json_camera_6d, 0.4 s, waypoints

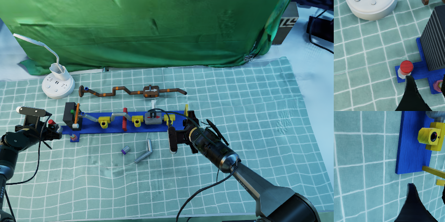R 76 65 849, -14 -9 99, -11 -99 -11, 35. L -419 55 828, 1 -19 98, 98 18 3, 36. Camera 902, 2 -43 -90
{"right": {"position": [0.076, 0.065, 0.849], "rotation": [-0.984, 0.122, -0.130, -0.108, -0.988, -0.110], "gripper": 0.035}, "left": {"position": [-0.419, 0.055, 0.828], "rotation": [0.182, -0.966, -0.185, 0.983, 0.179, 0.029], "gripper": 0.036}}

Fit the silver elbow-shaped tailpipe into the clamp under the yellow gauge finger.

{"right": {"position": [0.094, 0.061, 0.840], "rotation": [-0.875, -0.402, -0.269, 0.419, -0.908, -0.007], "gripper": 0.036}, "left": {"position": [-0.349, 0.078, 0.809], "rotation": [0.660, -0.742, -0.112, 0.751, 0.657, 0.069], "gripper": 0.036}}
